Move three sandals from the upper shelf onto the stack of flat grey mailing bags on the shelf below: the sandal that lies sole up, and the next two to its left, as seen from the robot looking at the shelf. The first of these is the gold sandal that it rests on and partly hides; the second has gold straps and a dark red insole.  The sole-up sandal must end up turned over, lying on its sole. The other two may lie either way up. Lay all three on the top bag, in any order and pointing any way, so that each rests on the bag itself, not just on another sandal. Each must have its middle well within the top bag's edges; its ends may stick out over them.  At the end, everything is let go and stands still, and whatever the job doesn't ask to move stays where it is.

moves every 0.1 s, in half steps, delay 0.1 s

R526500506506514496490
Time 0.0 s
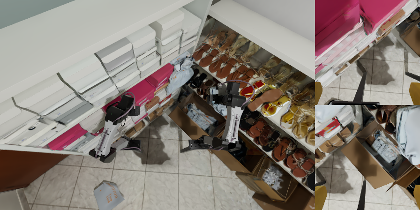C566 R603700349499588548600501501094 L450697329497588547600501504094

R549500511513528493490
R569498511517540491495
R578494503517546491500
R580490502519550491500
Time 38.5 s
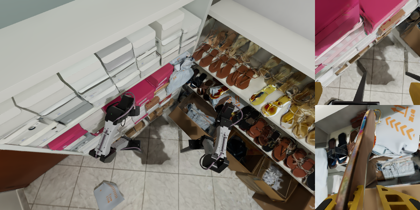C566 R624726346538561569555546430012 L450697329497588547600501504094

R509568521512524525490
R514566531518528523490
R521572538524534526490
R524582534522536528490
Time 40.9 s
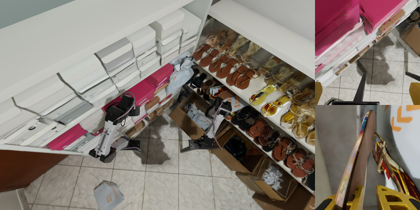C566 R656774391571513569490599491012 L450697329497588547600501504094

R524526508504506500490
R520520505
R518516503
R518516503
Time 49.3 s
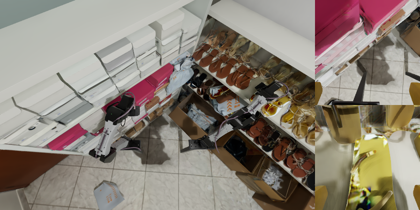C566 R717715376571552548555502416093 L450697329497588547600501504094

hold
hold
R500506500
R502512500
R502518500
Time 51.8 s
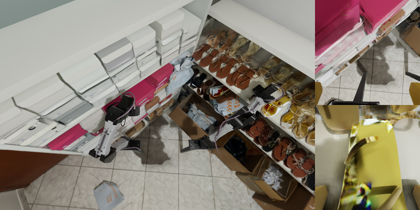C566 R718724377570552549555503417093 L450697329497588547600501504094

R498500500498498500460
R498500500498498500460
R498500500500498500460
R498498500500498500460
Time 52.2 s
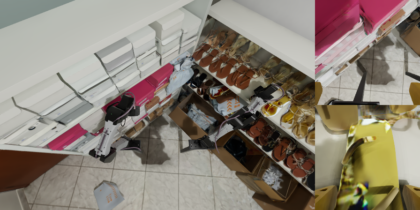C566 R718724377570552548555503417070 L450697329497588547600501504094

R498500500500498500460
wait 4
R484470499
R470442498
R447434482
R434424469
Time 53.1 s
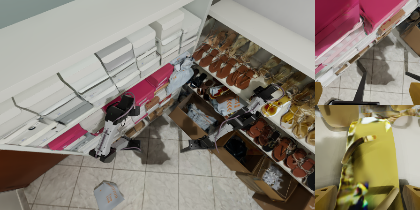C566 R717724376569555548556502417070 L450697329497588547600501504094

R428424465506500494490
R426426463507500492490
R424428463509500491490
R423432458509500489490
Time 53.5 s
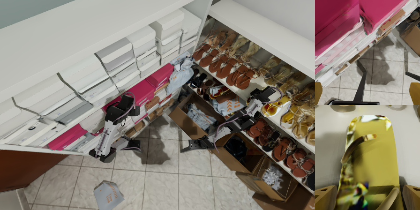C566 R705723368566559547557502418070 L450697329497588547600501504094

R448432474511502487490
R448432474511502487490
R442438470509502489490
R429444459509502491490
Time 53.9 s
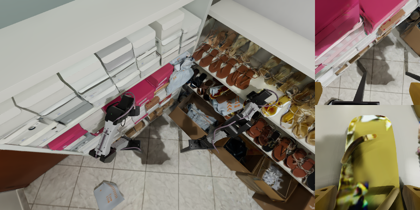C566 R696722362566558548557502418070 L450697329497588547600501504094

R452438473511502489490
R450438472511502489490
R444446468509502491490
R431452459509502491490
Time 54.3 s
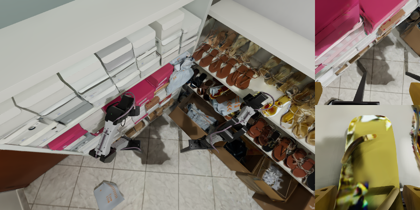C566 R686720355565558548558502419070 L450697329497588547600501504094

R450448470509502491490
R450450470509502491490
R444458466507502492490
R429462457506502494490
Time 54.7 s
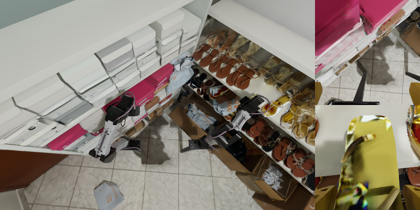C566 R677719349565558549559502420070 L450697329497588547600501504094

R452456471509502493490
R454458471509504491490
R446472468507504492490
R431480459506506494490
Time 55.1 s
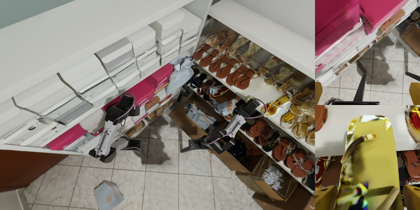C566 R667718343564558551561502421070 L450697329497588547600501504094

R438494470509510493490
R449512482509514493490
R459532489506516494490
R476542500507520492490
